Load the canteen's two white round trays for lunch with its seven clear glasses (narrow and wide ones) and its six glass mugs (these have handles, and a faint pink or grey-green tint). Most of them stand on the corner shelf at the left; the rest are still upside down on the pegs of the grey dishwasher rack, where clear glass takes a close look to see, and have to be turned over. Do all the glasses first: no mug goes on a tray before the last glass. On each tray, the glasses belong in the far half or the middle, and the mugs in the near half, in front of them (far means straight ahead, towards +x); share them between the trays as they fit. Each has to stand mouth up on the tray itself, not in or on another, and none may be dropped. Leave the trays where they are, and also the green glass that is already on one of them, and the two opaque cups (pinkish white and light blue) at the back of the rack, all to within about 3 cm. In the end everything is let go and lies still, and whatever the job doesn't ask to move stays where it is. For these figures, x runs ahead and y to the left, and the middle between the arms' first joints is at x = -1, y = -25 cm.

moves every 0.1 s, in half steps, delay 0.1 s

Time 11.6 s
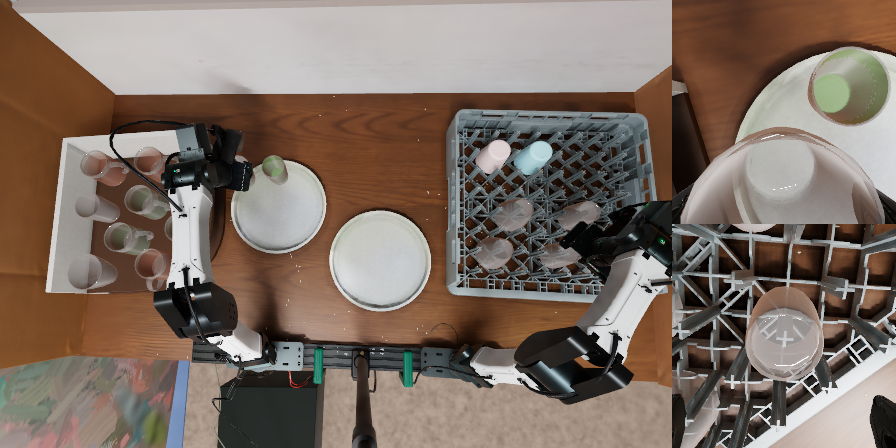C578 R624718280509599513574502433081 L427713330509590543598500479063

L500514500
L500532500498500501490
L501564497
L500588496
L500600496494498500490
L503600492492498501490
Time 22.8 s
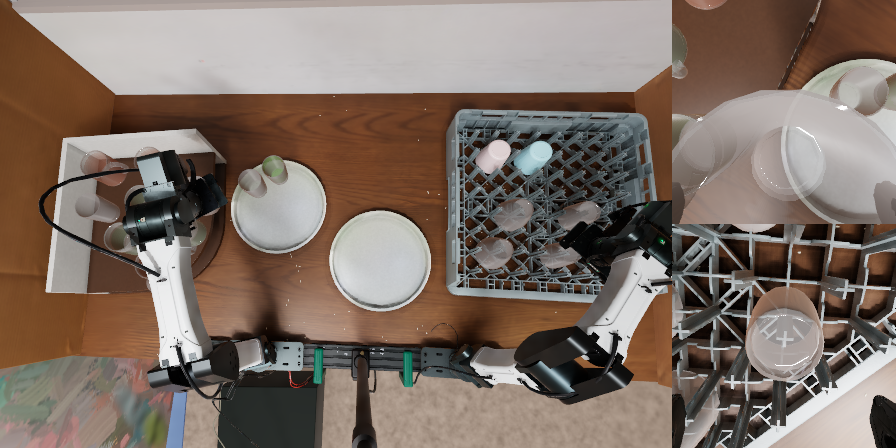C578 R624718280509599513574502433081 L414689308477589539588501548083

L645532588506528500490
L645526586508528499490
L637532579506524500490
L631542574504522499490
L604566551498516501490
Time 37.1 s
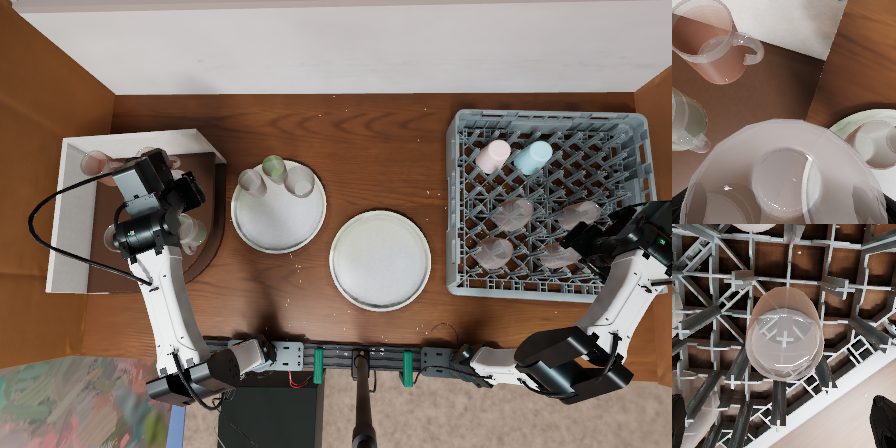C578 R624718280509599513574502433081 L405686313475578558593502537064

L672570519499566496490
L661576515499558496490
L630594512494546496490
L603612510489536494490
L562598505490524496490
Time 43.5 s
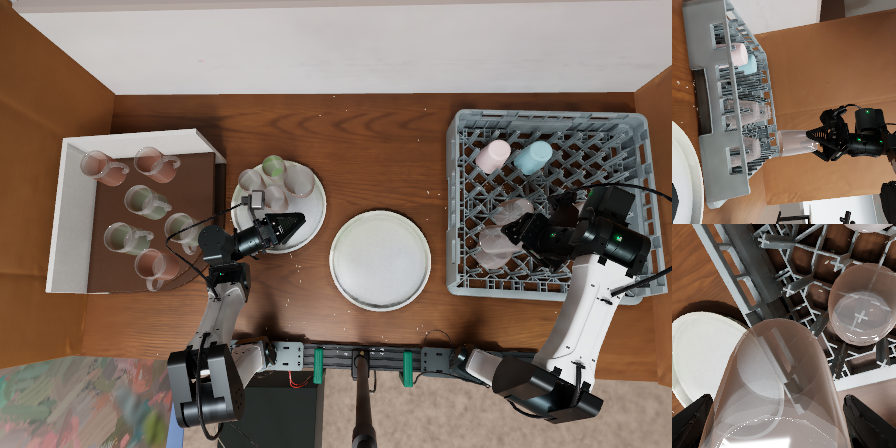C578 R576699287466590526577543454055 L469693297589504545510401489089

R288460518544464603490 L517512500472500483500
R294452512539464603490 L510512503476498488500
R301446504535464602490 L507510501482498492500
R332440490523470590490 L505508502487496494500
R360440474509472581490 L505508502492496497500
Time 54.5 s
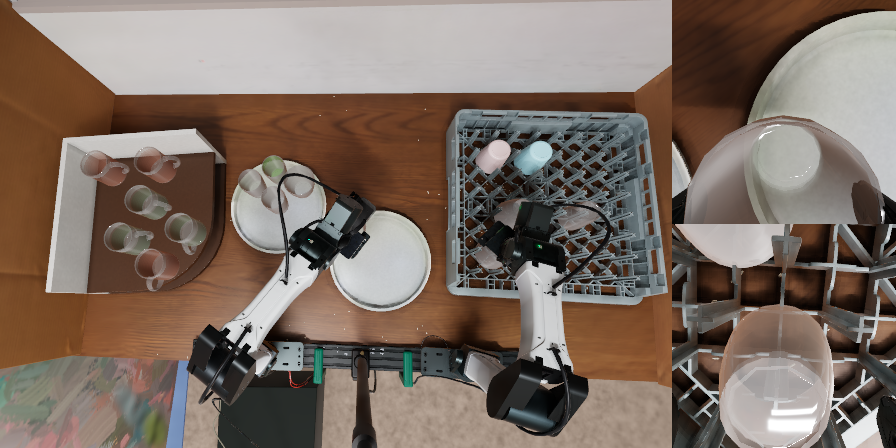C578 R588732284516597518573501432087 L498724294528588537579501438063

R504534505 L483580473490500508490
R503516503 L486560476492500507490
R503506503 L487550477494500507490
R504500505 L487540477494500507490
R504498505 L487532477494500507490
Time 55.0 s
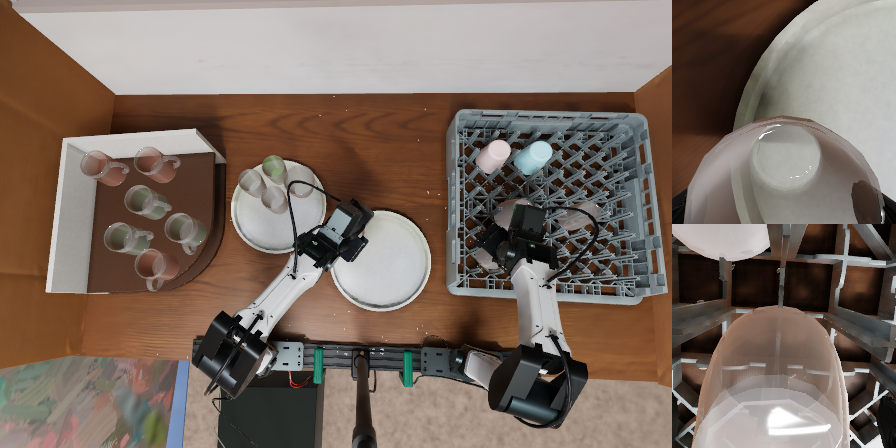C578 R588738284516597517573500432087 L498735293528589536579500438063

R504498505 L487526479494500507490
R504498505 L487524479494500507490
R503498503 L487524479493500505490
L489520483495500504490
L494512490
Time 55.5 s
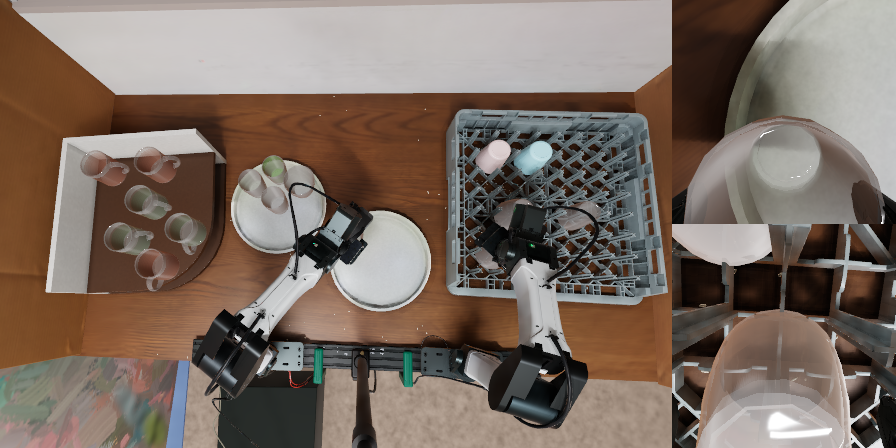C578 R588738284516597518573500432087 L497737291526590534579500438063

L497504497
hold
hold
R502492506504500499493 L499500498500498500514
R504484511506500498493 L500498500500498500514
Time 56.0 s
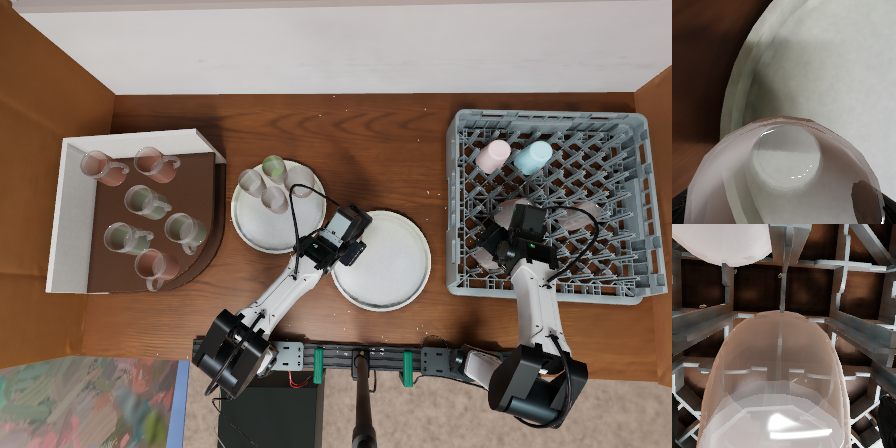C578 R588738284517597518573500432085 L496738290526591533579500438064

R504486509506500498486 L507446512509500494510
R503486507506500498486 L516394524517500489500
R501486508506500498486 L513350523517498483500
R501486508506500498486 L511320522516498476500
R505446517512500497486 L483354505495488455522
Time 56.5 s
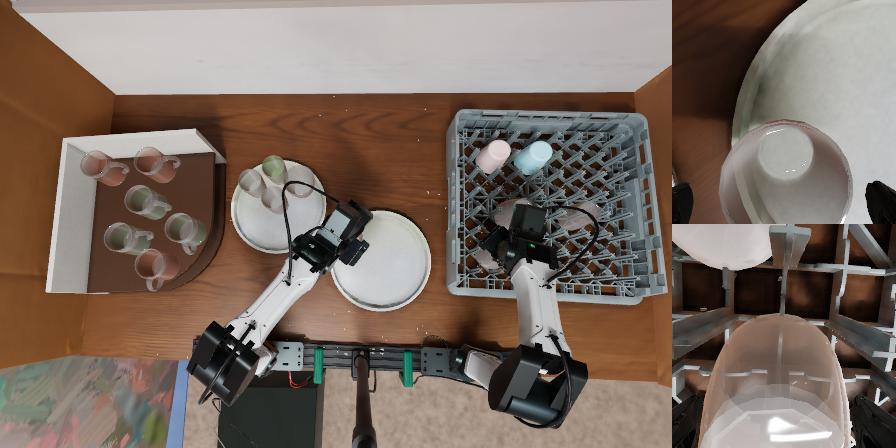C578 R588738285517597519573500432063 L497726291528589536579500439075

R507408527519500494486 L460392492477480432522
R506366526521500494493 L444424490465474413511
R506338526523500493493 L453436484462478401500
R504334520519500494493 L462450481462482395500
R502338516517500495490 L467450481462484390500
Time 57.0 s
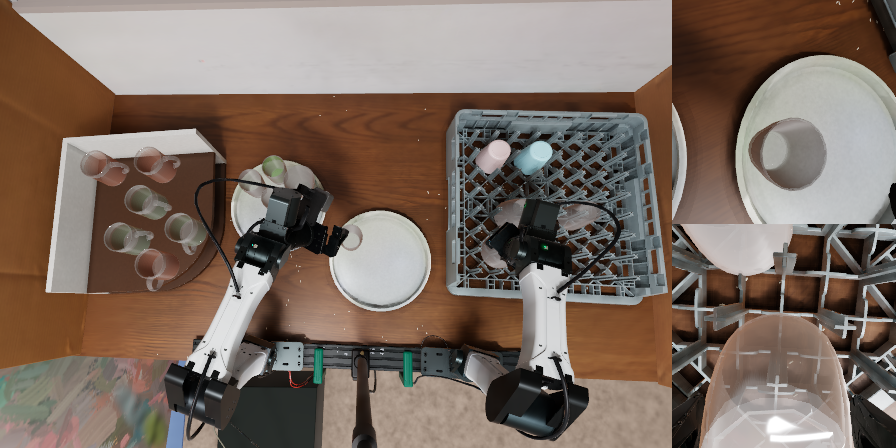C578 R588722284517596520573501432062 L484708295556575536581459458097

R484366519513498501490 L467444477463484388500
R466388522511496506490 L463436478465484385500
R413404524522486523490 L464432476466488393500
R369410527532480543490 L467432470462492401500
R331442518534472568490 L481438469464498420500
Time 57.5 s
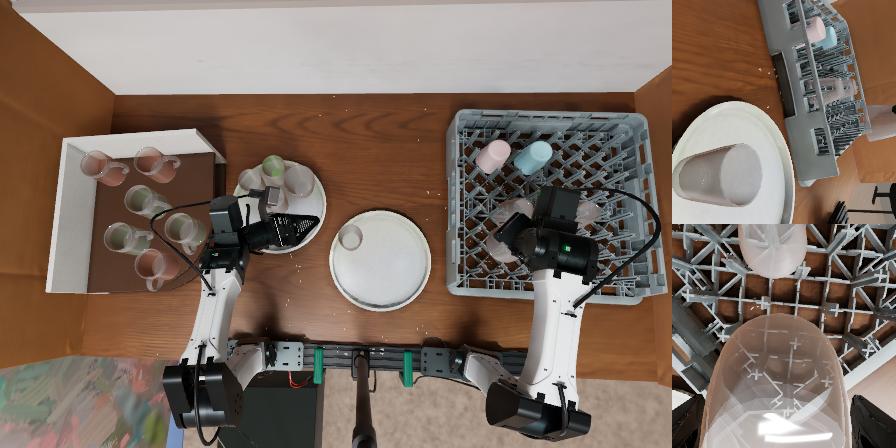C578 R581701285513596525576506436062 L471701298584532543544413478097

R315462512535466587490 L492448464459502435500
R315476512537462597490 L507480474451504448500
R313486506533454603490 L511508485446502457500
R316480503532450606490 L516522491445500466500
R315470497532448608490 L516524496449498471500
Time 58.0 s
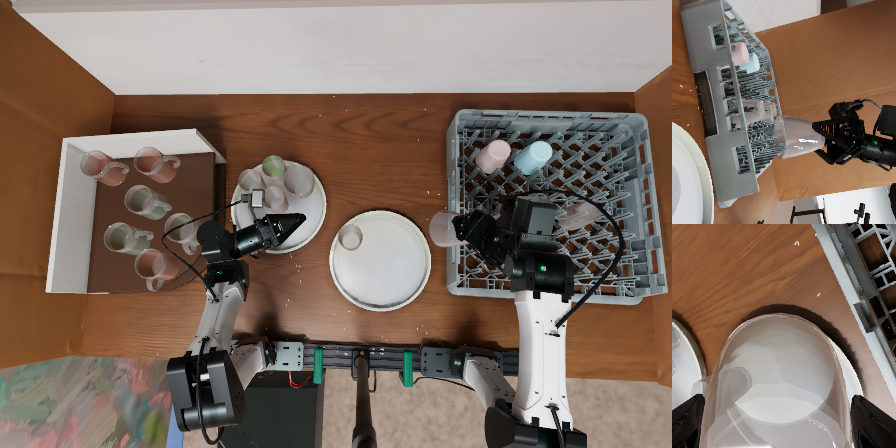C578 R551699291463581545573555460062 L469692296590505544513402485097

R329464487528450603490 L516514498465498477500
R343462475519450596490 L510510503472496483500
R368476471505456582490 L504514505477496490500
R386494473492460570490 L500508506485496495500
R403504472483464559490 L499506507492496497500
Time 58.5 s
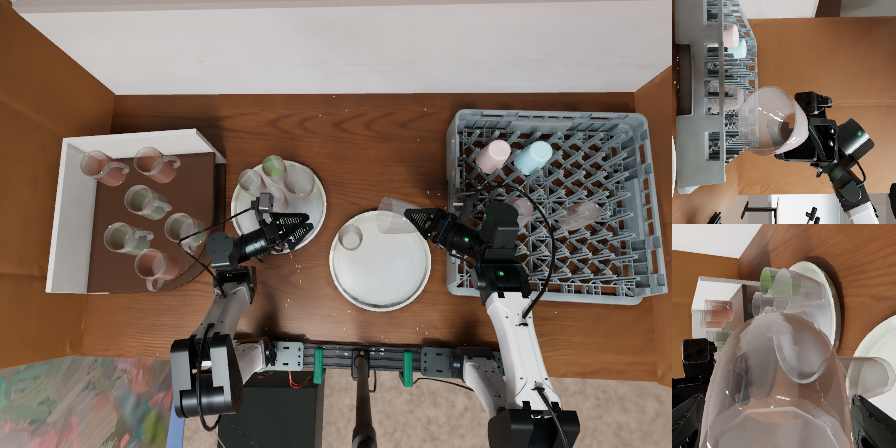C578 R523696297419536546540592499062 L472694295590502543502400501097

R413510472480468551490 L498506505
R420502472483472543490 L500506504
R426500476483474537490 L500506504
R435504479480478530490 L499504503
R444506484482480525490
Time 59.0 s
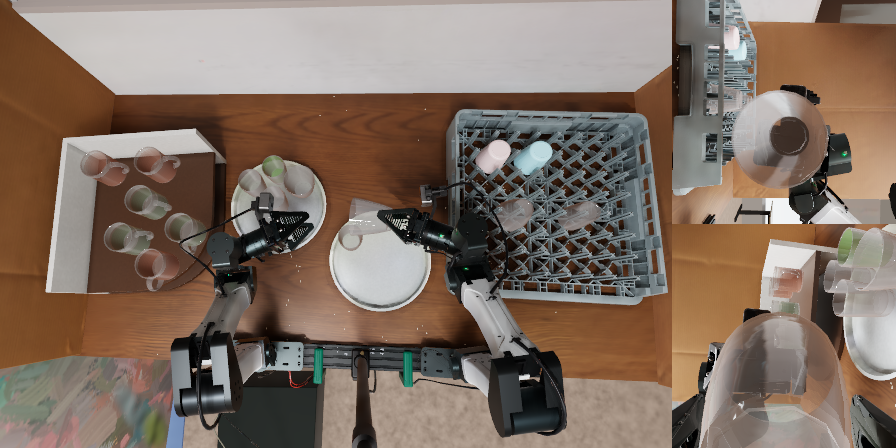C578 R507696296406508534511599509062 L471695296590502544500400504097

R456504487483484517490
R464504491486488512490
R477500490488490507490
R486498493493494505490
R491496493494494502490
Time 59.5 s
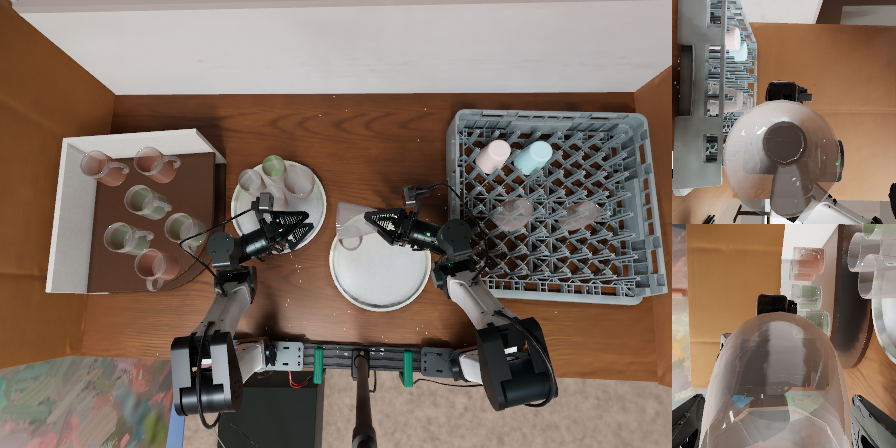C578 R500697295404500528502600504062 L471695296590502544500400504097

R493496494496494501490
R493498492498494501490
R493496492
R493496494
R495496498
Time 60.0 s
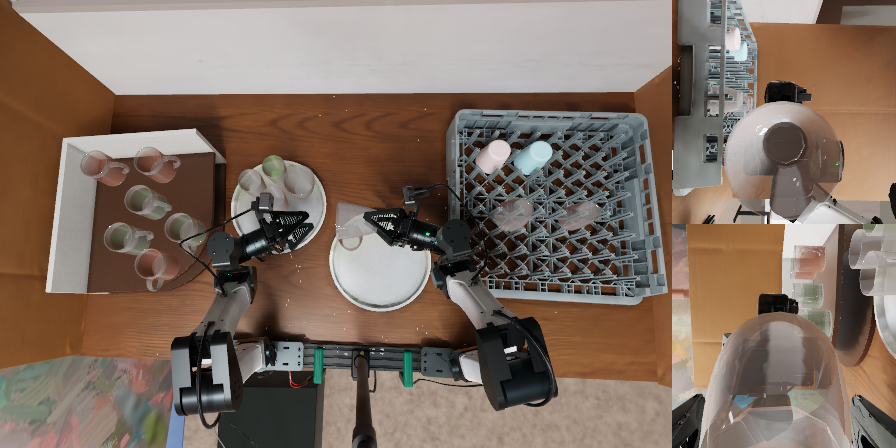C578 R500697295404500527501600502062 L471695296590502544500400504097

R497496497
R497496499
R498496501
R499496503
R499496503
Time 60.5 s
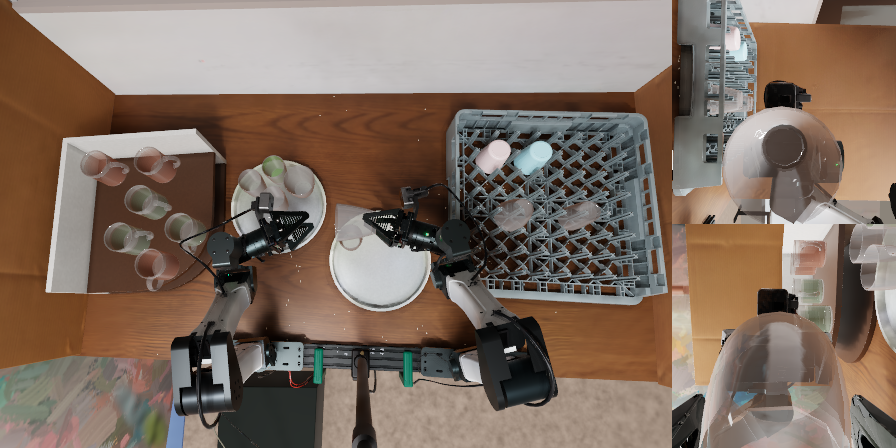C578 R500697294403500526501600502062 L471695296590502544500400504097

R499496503
R499494503
R499494503
R499494503
R501496502
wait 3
L516500498500504500500
L533498496500506500500
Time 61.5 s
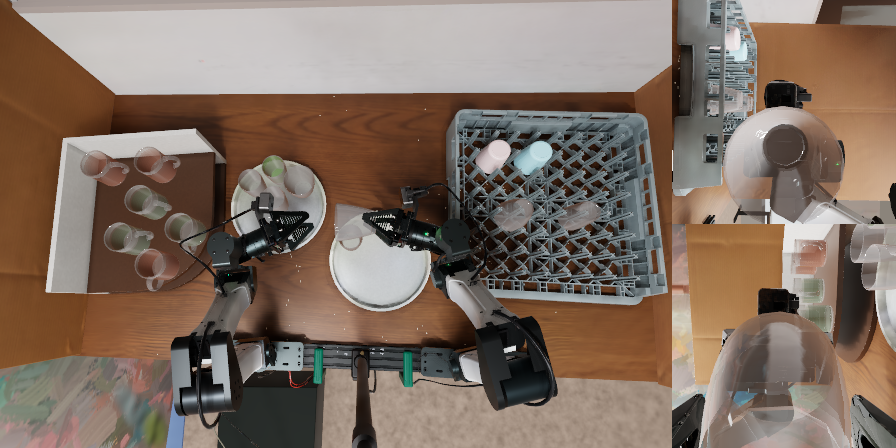C578 R499697294403500525501600502062 L472695296590502544500400504097

L565498495500506500500
L584496499
L579496505
L565496513500488500500
L545494516500484500500
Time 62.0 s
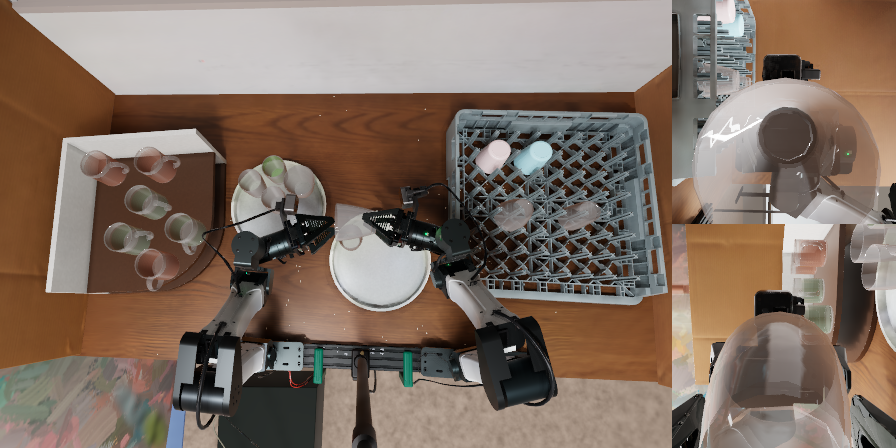C578 R499697294403500525501600502062 L486696293593502537501400504097

L533494517500484500500
L516492517502486499500
L505492513502490499500
L500492511502494499493
L500492506502496499493
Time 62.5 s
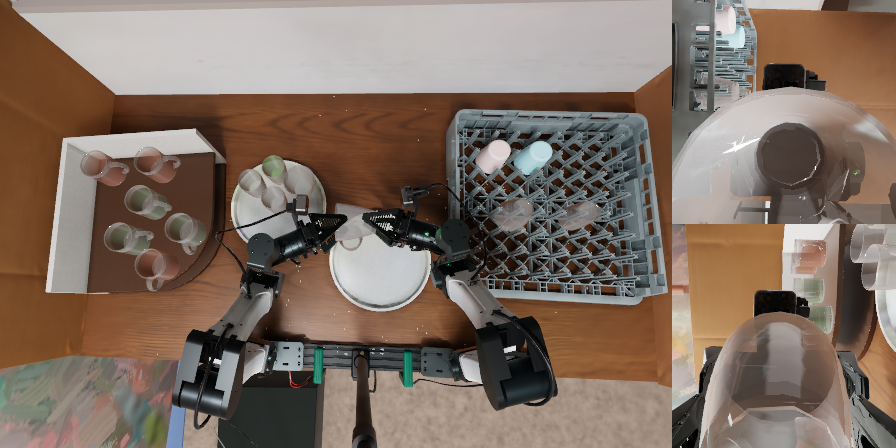C578 R499697294403500525501600502062 L492696295590503543501400505095

L501492504502498499486
L501492504502498499486
L503494503500500500486
L503496503500500500486
L503494503500500500493
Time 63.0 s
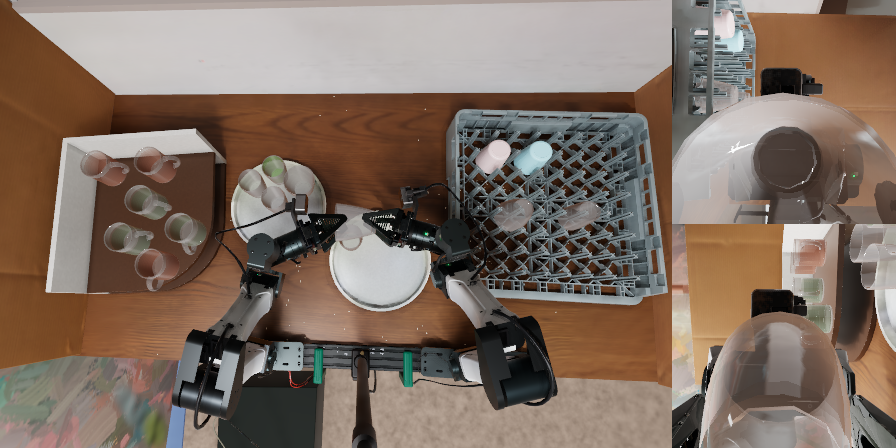C578 R499697294403500525501600502062 L491696295590502544501400504084

L503496501500500500493
L501496502500500500493
L501496502
L501496502
L501496502
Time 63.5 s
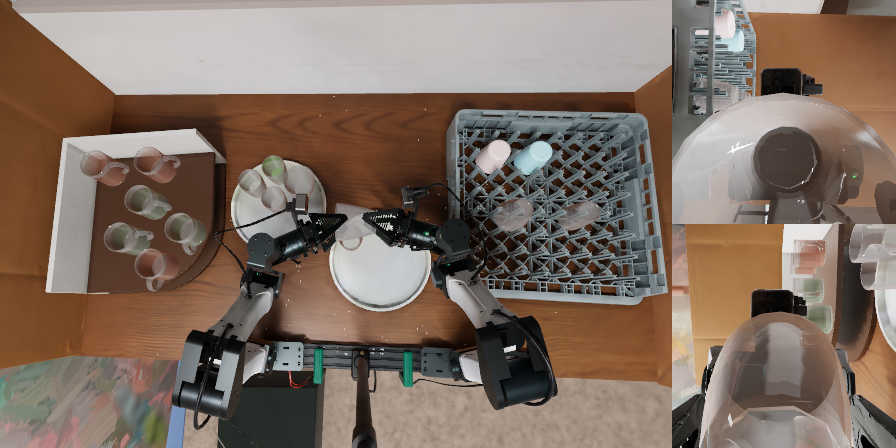C578 R500697294403500525501600501062 L492696296590503544501400504084

L501496502
L500496500
L500496500
L500496500
L500496500
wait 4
R498490501504500500518 L501492502502500499490
R498482501507500501518 L501488504504500499490
R518492501501500502512 L483492500
R540512497491500499500 L465496499502500499490
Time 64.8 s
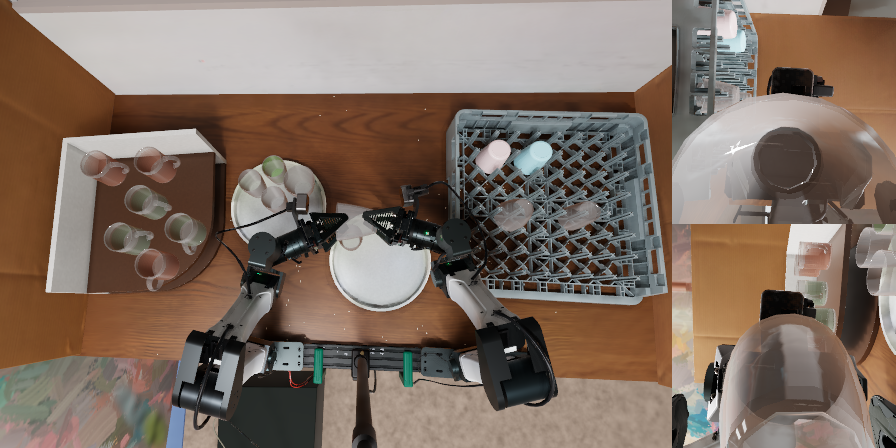C578 R499695295403499526500600506079 L492696296590503544501400505084

R578516497488500496500 L461502494
R613520498484502493500 L461506490503504501490
R609526493483502490509 L499510481506510509490
R591524485486498486509 L531514475511516517490
R570514487494496485505 L555510476521522530490
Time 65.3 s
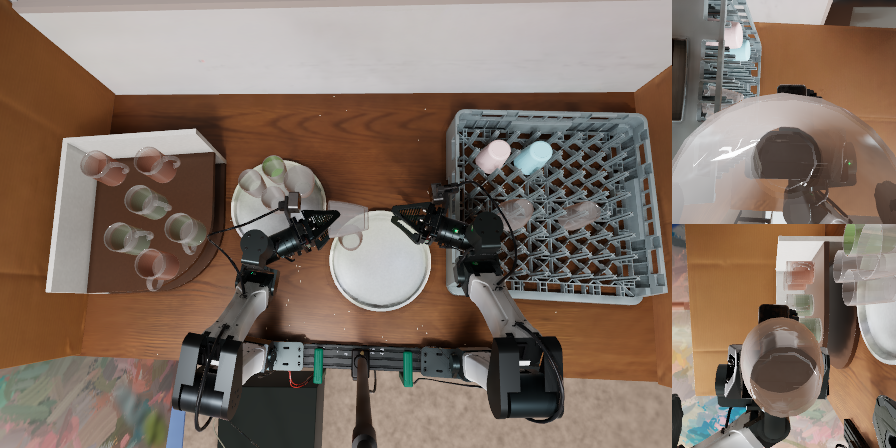C578 R517697297405506531505600496085 L488698297589507545503400508084

R562498494507498484500 L571492482537526539490
R558494500511500480500 L571476493554530547490
R561500501511502478500 L568472498562532553490
R573502510510506470500 L568474503569538559490
R587510517506510461500 L569476507573544563490
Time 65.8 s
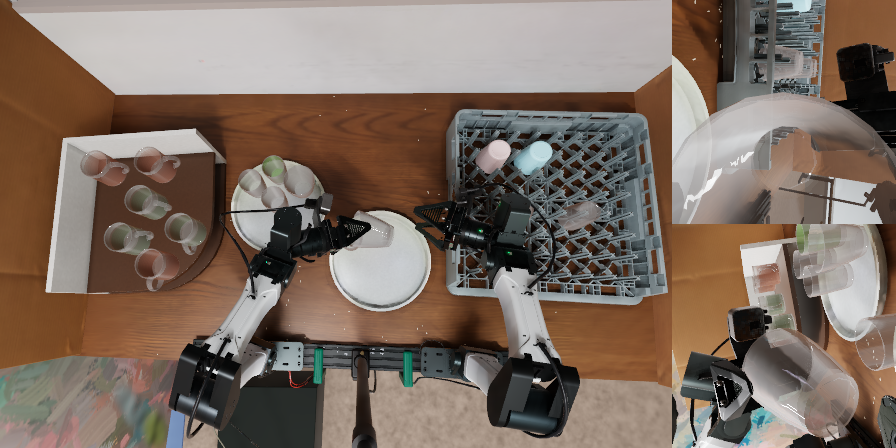C578 R529698295407521531516597482088 L504703291590535528536407502084

R617526528493518440500 L572486512573550570490
R645540533482524423500 L574500518573552574490
R663548536472530410500 L575504520569552576490
R670556531461534403500 L574506524567552576490
R676564524450540402500 L571510527562548574490
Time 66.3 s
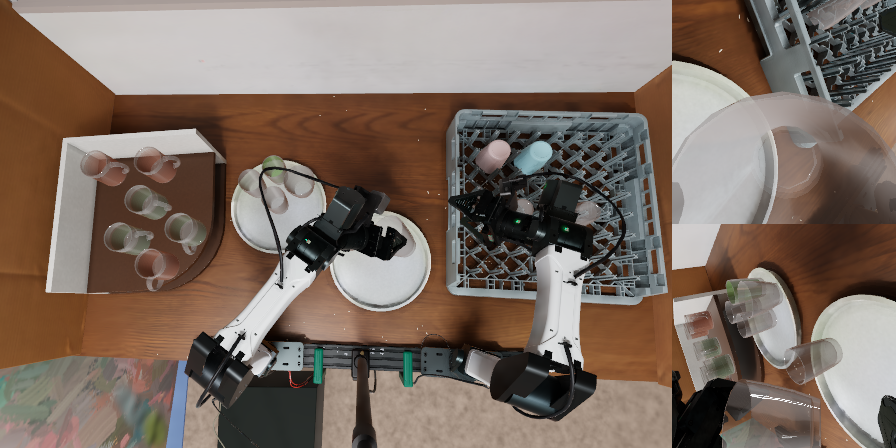C578 R552697301428558539549582470088 L522702286570570515569441458084

R682568518442546403500 L570516530559544571490
R690572512441550407500 L551534531549536562490
R696572505441552412500 L534548532542528552490
R672578500447548427500 L511552532531520539490
R647582495455542441500 L500546528523514530490
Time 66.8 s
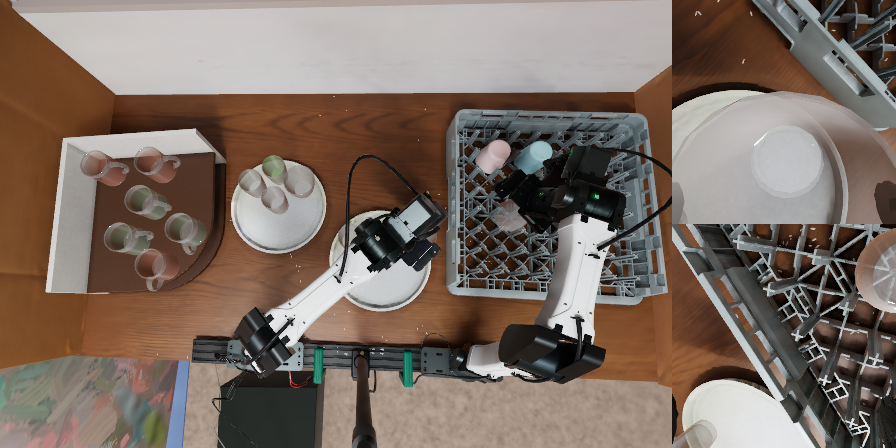C578 R584705309483594530575532442088 L536708285540589522567488427084

R598578487464534458500 L496530523514508518490
R565570485474528472500 L499516518508504510490
R538550482483522483500 L502508514
R521544477483518494500 L504508511
R510546472480516499500 L504510509
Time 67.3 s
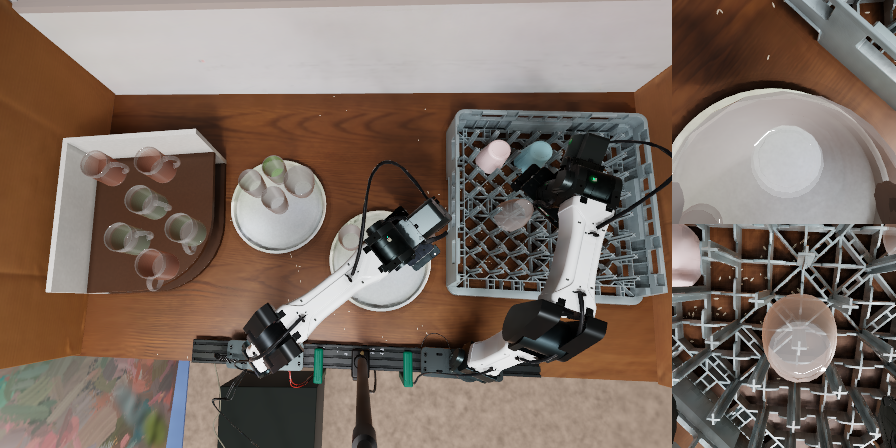C578 R599712311510597521572507431088 L535712287532591527564501423084

R507544474482514503500 L506512509
R507544474482514503500 L503512507
R505546474483514505500 L502506506
R502542478484510504500 L501500504
R500528485490506502500 L501498504
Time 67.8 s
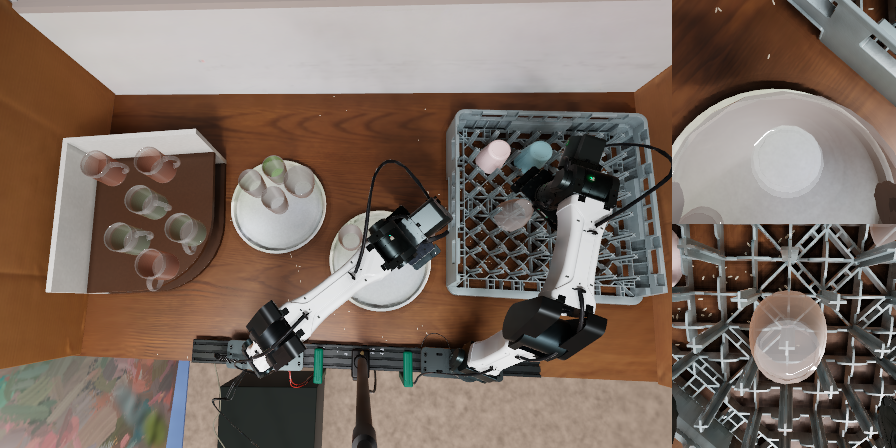C578 R600715309511598516570504428088 L535714288531591527564501423084

R501510491496504500500
R500500496
hold
hold
hold
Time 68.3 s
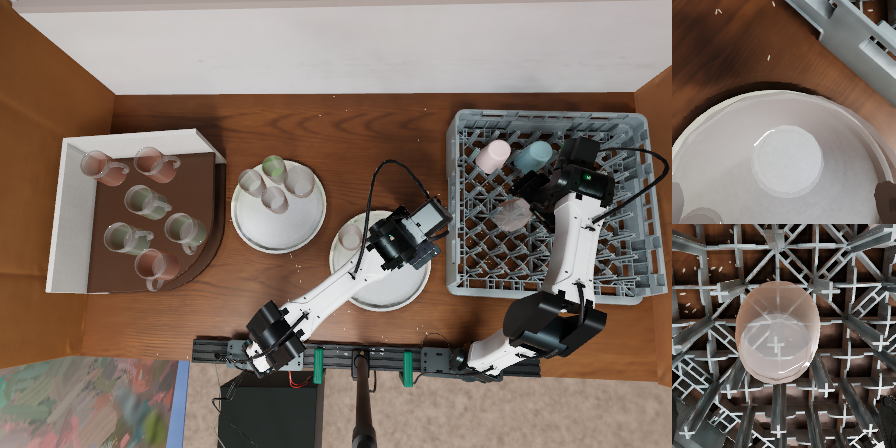C578 R600718308511599512568501426088 L535713288531591527564501423084

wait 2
R503514503 L498516501
R506530504 L496532501501500497490
R511560511499500496500 L492572497
R513580512 L480606487494500507490
R512586508 L476610484492500507490
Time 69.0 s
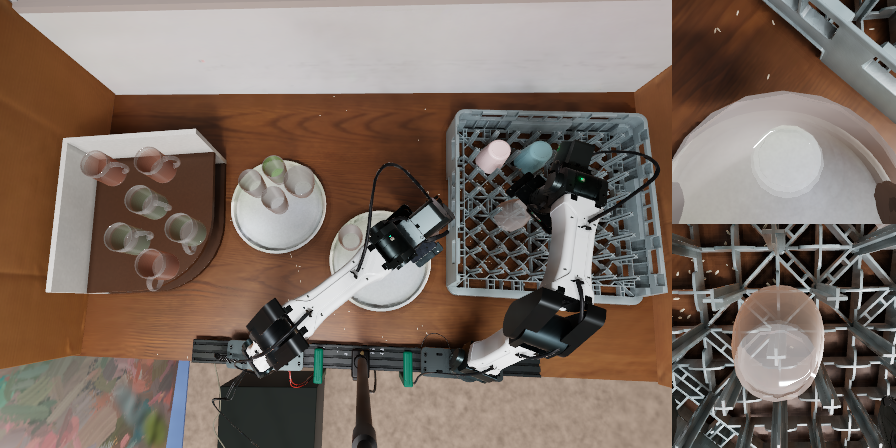C578 R601723309512598513567501426088 L538719290535589530564501423084

R508582503 L479606485492500507490
R506558504 L480592487492500507490
R506542504 L479582485492500507490
R506524504 L479564485492500507490
R503516503 L480552487494500507490
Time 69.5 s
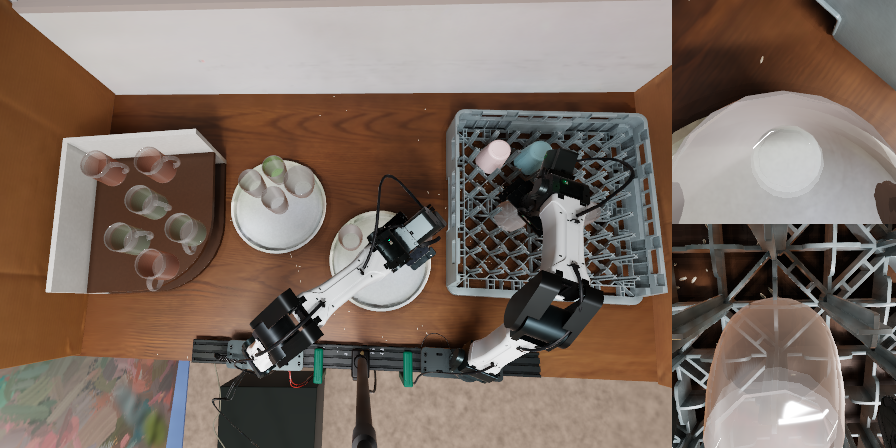C578 R602736309513599511567500426088 L537734290535589530563501423084

R503510503 L481540486494500507490
R503508503 L481534486494500507490
R504508505 L481528486494500507490
R504508505 L481526486494500507490
R503506503 L481526486494500507490
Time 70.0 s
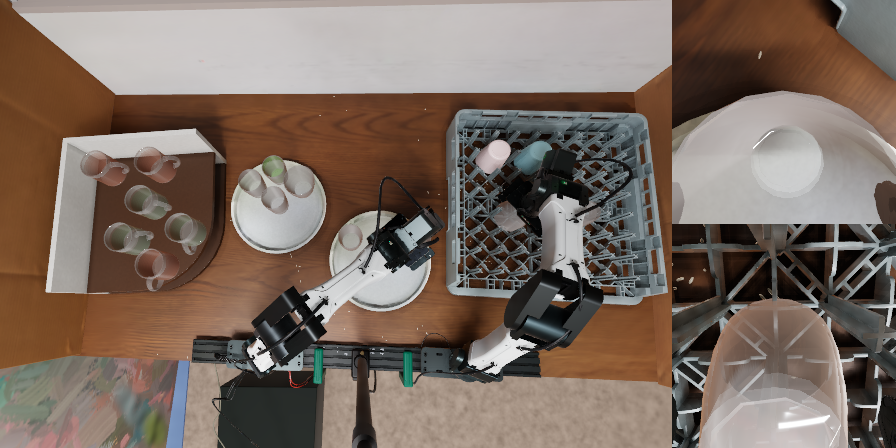C578 R602737309513599511567500426088 L537736290535589530563501423084

R503504501 L481526486494500507490
L485522489495500504490
L491512493
L491510495
L491510495
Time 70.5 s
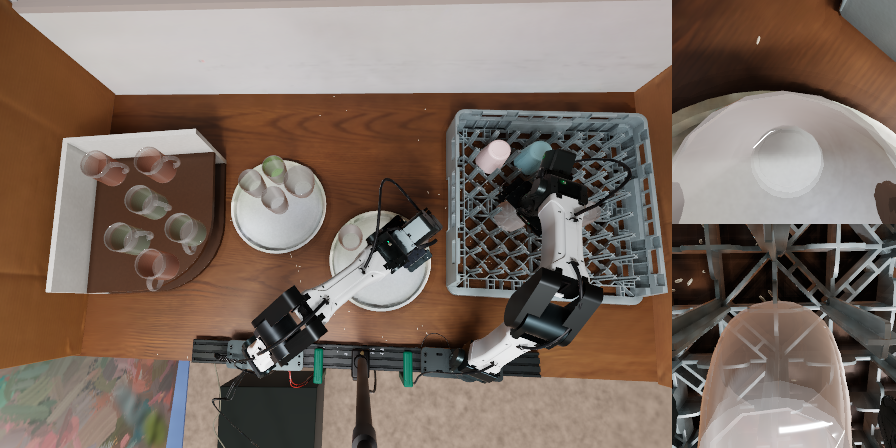C578 R602738310513599511567500426088 L536738288533590529563501423084

L491508495
L493508494
L493508494
L494508496
L494508496
L494508496
L494508496
L494508496
L497506497
L497506497
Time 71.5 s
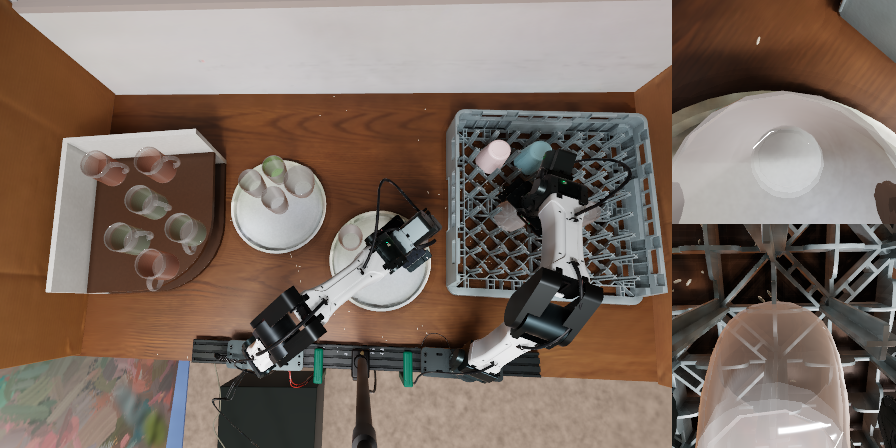C578 R602738310513599511567499426088 L536738288534590529563501423084

L497506497
L497506497
L497506497
L497506499
L497506499
L497506497
L497506499
L497506499
L497506499
R502490506504500499493 L497504499499500503514
R504482509506500498493 L497504499499500503514
R504482509506500498486 L512446508506500493510
R503484507506500498486 L539370532519500477500
R503484507506500498486 L539324532520498475500
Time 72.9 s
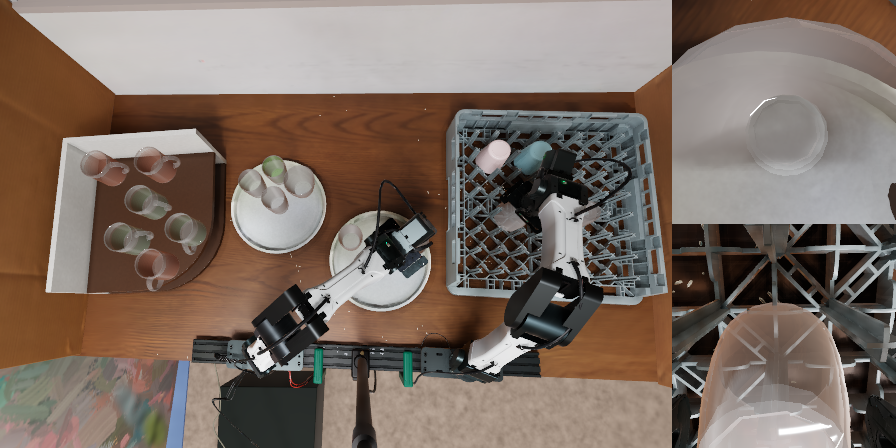C578 R602738310513599511567500426073 L532742286529593524563500423096

R503482507506500498486 L534296532521498472500
R506440515511500496486 L491310521512492465500
R509398522519500493486 L453340512503486460500
R508360520520500492493 L409370509490476442500
R506336515520500492493 L389394503479468426500
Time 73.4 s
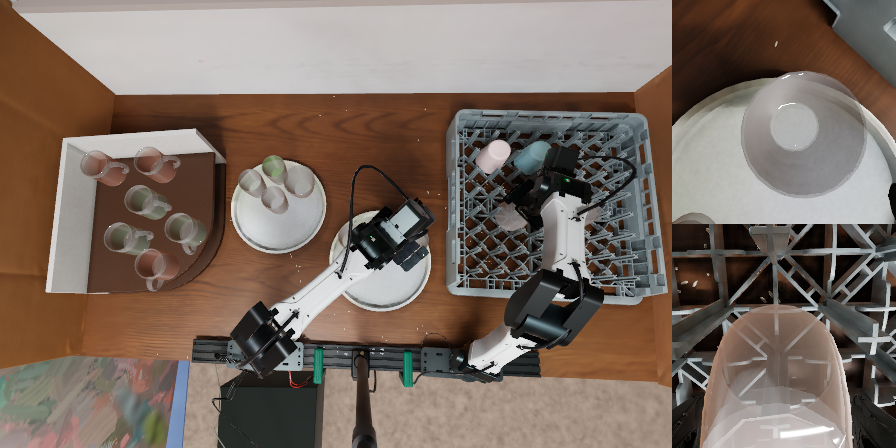C578 R602734310513599511567500426063 L527719288538589526567493426096

R502342510515500494493 L395410501474464413500
R503360512509500496490 L410418495471466406500
R488378507510498498490 L422424488468470405500
R474396506511498500490 L425428485466472404500
R423418486512492513490 L427424484467472401500
